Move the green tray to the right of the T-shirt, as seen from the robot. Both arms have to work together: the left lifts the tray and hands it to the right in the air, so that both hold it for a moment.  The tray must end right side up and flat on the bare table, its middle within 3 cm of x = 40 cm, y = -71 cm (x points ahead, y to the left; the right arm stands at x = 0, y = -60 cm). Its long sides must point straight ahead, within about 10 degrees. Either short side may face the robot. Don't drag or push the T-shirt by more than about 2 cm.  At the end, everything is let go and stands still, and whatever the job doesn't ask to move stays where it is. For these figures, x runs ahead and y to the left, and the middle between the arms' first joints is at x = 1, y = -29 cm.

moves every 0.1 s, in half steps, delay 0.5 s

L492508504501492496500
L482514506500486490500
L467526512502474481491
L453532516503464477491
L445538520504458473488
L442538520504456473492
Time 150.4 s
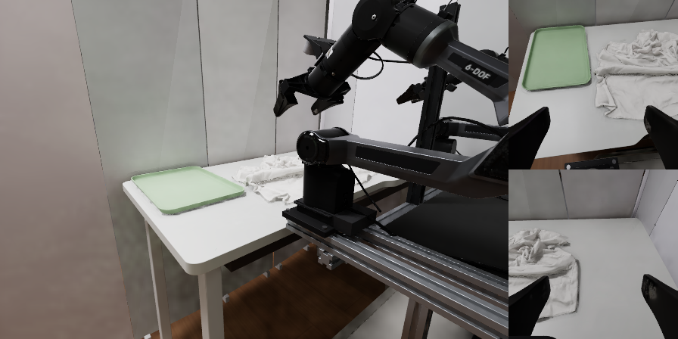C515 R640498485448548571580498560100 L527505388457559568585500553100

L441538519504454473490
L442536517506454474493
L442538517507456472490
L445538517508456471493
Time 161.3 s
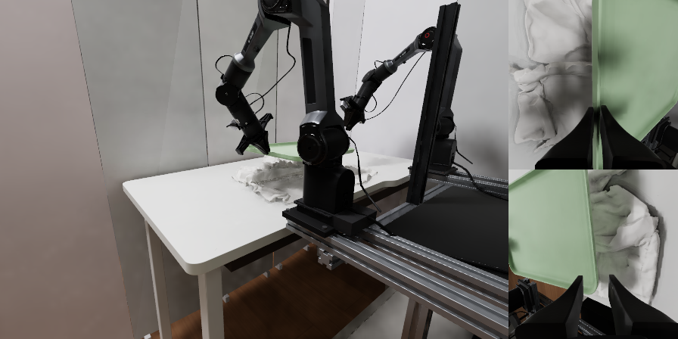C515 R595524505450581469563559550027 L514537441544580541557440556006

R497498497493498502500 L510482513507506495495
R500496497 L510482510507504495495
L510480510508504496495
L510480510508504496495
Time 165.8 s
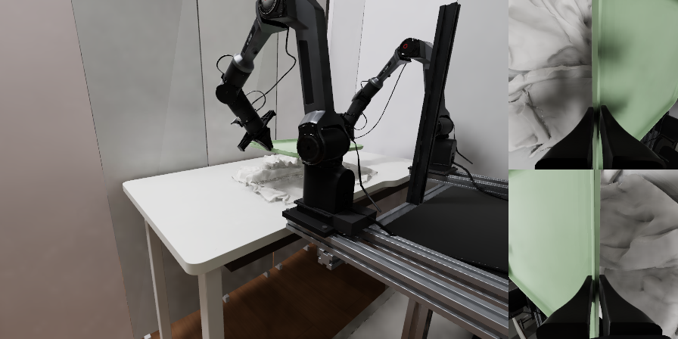C515 R586540501447574459557567547007 L516535445549578538561438550006

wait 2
L498500499500500500518
L498500499500500500518
L498502499500500500513
R500492497 L498508496
R498490496 L498508496
R498492496 L498508496
R499492494 L498508496
R498492496 L489492488
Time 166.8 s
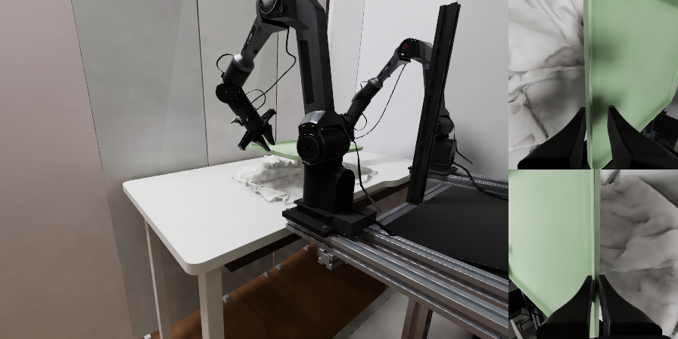C515 R586541501448575460558566548007 L517534445550578539560437549022

R498494496 L481478482
R509494502499510502493 L461466468500502500508
R521494509500518500493 L447458457500500500508
R519496508500516500493 L460470467500500500505
R530498517501528498493 L456484462500502500515
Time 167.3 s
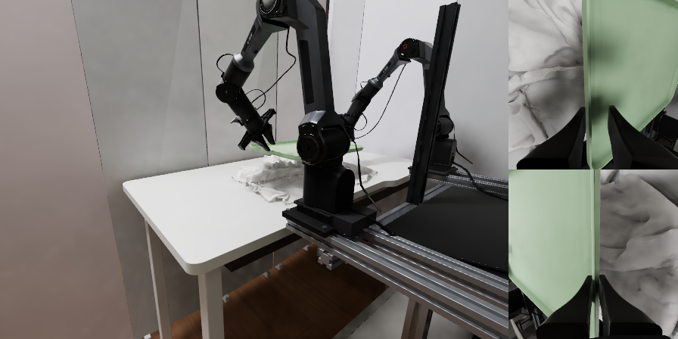C515 R586541501448575459558566548007 L517534445550578539560437549022

R542498521501538498493 L448494456500502500514
R536498522504534498493 L456498462500502500507
R541498526504538498493 L464502468500502500507
R550498528503542497493 L470504473498504499507
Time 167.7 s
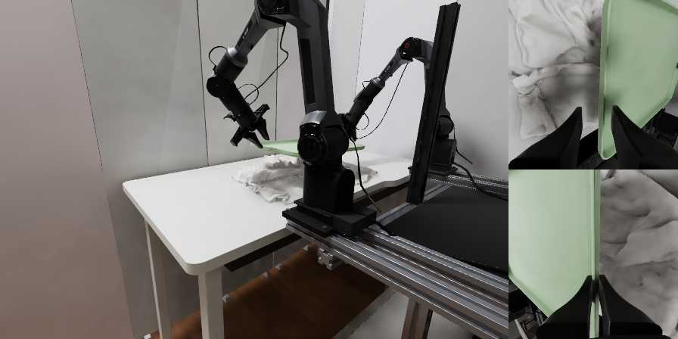C515 R588540500447574459559567545007 L510529441549578539560437550029

R561498526503550497493 L483502483
R566498530503554497493 L490502490
R566500533504554495493 L498502496
R566500533502554494493
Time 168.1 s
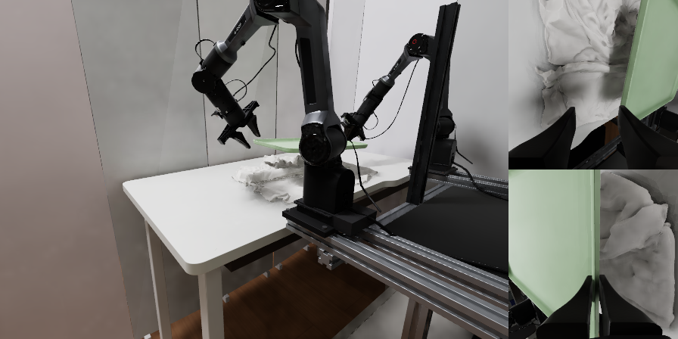C515 R594539502441574468566567534007 L502528435548578540560437549045

R567500531502554494493
R570498531501554496493
R570498531501554496493
R572498532502554494493
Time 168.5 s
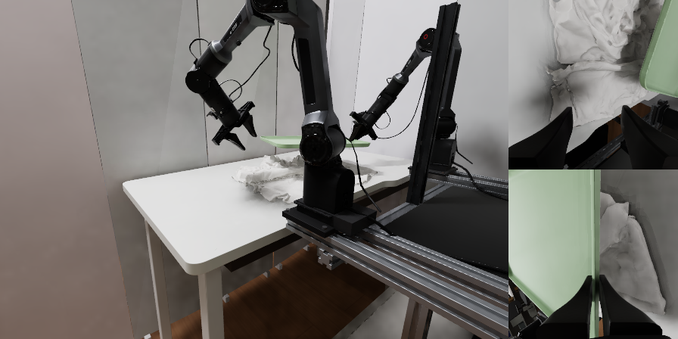C515 R603538505436575483573566517007 L500528433548578540561437549050

R573500531502554494493
R573500531502554494493
R574500529502554494493 L503498497
R576498531502554494493 L503498497
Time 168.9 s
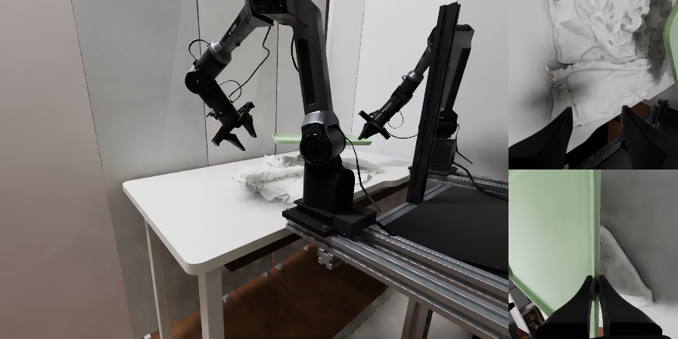C515 R613537508435576501576565495007 L500528433549578539561437549050

R577498532502556494493 L503498497
R579498530503556493493 L504498498
R579502530502554491493 L504498498
R579504530500554490493 L504498498
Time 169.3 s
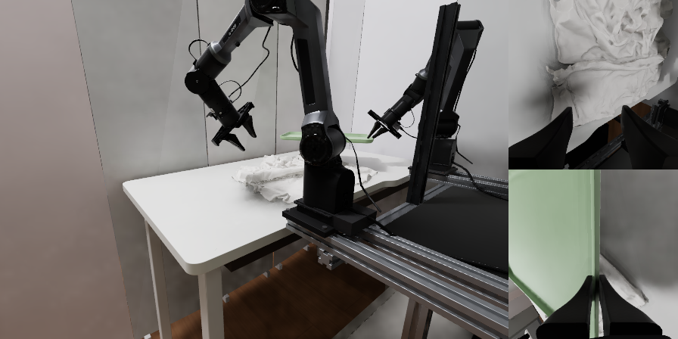C515 R624536512439577518573563473007 L500528433549578539561438549050

R570514528499546489493 L504498498
R561522526496540486493 L504498498
R544544522491526482493 L504498498
R530562520488518480493 L504498498
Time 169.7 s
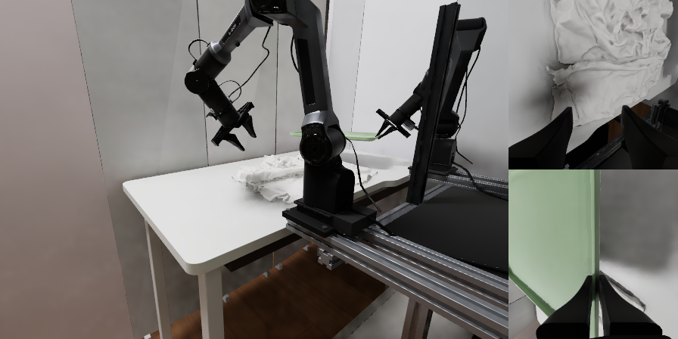C515 R635536516447578534563562454007 L499528433549578539561438549050

R521574515485510477493 L504498498
R518574512483508476493 L504498498
R521568509483506476493
R522564508485506477493 L504498498
